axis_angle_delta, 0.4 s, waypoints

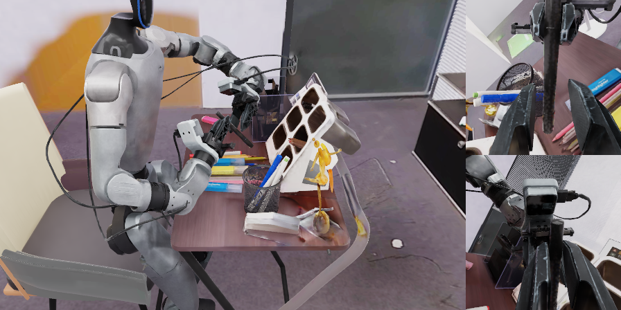R 209 -9 184, 33 85 40, 74 -50 46, 11. L 237 8 151, -20 -92 -35, -78 37 -51, 25. Camera 295 -835 654, -7 82 -57, 100 8 -1

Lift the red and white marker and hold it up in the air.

right position: 0.2 -3.0 1.9; rotation: 0.03 0.71 -0.70 12.1; gripper: 0.0
left position: -0.9 3.6 -1.6; rotation: 0.80 -0.47 -0.37 14.8; gripper: 2.5
